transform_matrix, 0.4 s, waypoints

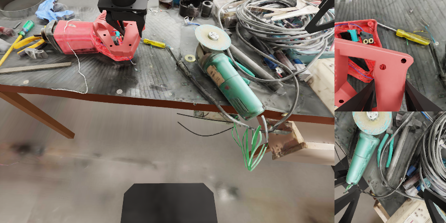R 513 -269 182, 23 27 -94, 76 -65 0, 99. L 606 114 87, 19 1 -98, -5 -100 -2, 43. Base. Camera 217 25 329, 50 -1 -87, -1 -100 1
right matrix: 0.605 0.763 0.227 0.513 0.715 -0.646 0.268 -0.269 0.351 -0.001 -0.936 0.182; gripper: 0.099
left matrix: 0.980 -0.049 0.194 0.606 -0.051 -0.999 0.008 0.114 0.193 -0.018 -0.981 0.087; gripper: 0.043
base: 0.000 0.000 0.000

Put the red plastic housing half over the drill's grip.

right matrix: 0.603 0.764 0.228 0.513 0.716 -0.645 0.268 -0.269 0.352 0.001 -0.936 0.182
left matrix: 0.948 0.246 0.201 0.641 0.240 -0.969 0.053 0.133 0.208 -0.002 -0.978 0.086; gripper: 0.000
